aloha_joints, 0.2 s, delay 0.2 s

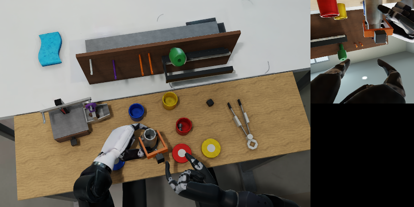R joints -14 -34 50 -43 -136 -14 2, 306 -16 141, 95 29 -13, -27 95 13, 46, tips 6 89 174, 8 153 188, -6 95 121, -25 98 124, -43 98 120. L joints -13 -1 4 -25 52 15 -62, 388 55 50, -10 -82 -56, 99 -12 1, 44, tips 4 110 164, 5 176 168, 14 112 108, 34 115 106, 51 120 104. Camera 182 60 1021, 31 -4 -95, -13 -99 0
[-0.230, -0.026, 0.074, -0.441, 0.916, 0.268, -1.088, 0.47, 0.004, 0.110, 0.164, 0.005, 0.176, 0.168, 0.014, 0.112, 0.108, 0.034, 0.115, 0.106, 0.051, 0.120, 0.104, -0.249, -0.590, 0.870, -0.749, -2.376, -0.248, 0.030, 0.50, 0.006, 0.089, 0.174, 0.008, 0.153, 0.188, -0.006, 0.095, 0.121, -0.025, 0.098, 0.124, -0.043, 0.098, 0.120]

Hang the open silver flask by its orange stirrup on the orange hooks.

[-0.229, -0.026, 0.075, -0.440, 0.913, 0.268, -1.087, 0.00, 0.004, 0.110, 0.164, 0.005, 0.176, 0.168, 0.014, 0.112, 0.108, 0.034, 0.115, 0.106, 0.051, 0.120, 0.104, -0.323, -0.519, 0.997, -0.662, -2.419, -0.170, 0.085, 0.48, 0.006, 0.089, 0.174, 0.008, 0.153, 0.188, -0.006, 0.095, 0.121, -0.025, 0.098, 0.124, -0.043, 0.098, 0.120]
